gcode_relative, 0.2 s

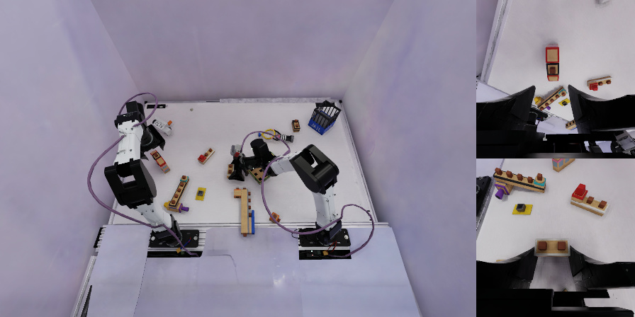R 298 78 32, 0 94 -35, 99 -5 -11, 63. L 336 411 149, 23 20 -95, 66 -75 0, 70. Camera -178 27 953, 51 1 -86, 0 -100 -2

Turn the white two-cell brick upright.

T1 G91 G1 X0.1 Y0.5 Z-8.8 A0.0 B0.0 C0.0 S22.2
T2 G91 G1 X0.0 Y0.0 Z0.0 A0.0 B0.0 C0.0 S70.5
